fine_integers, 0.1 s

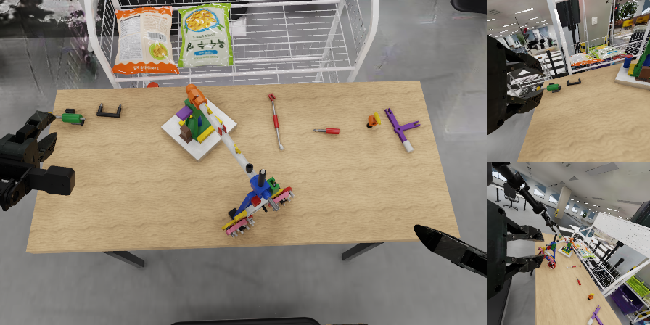R 264 -263 301, 62 66 -42, 12 -61 -79, 30. L 574 439 94, 82 -6 -58, -55 22 -80, 40. Camera 157 10 846, 38 -2 -92, -3 -100 0
26374,-26270,30107,-20845,2411,-7963,3042,57423,43925,9387,-14108,18253,-7969,3959

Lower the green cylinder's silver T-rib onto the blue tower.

26379,-26281,30115,-20847,2410,-7968,3084,57893,42727,8767,-14881,18477,-7965,3960
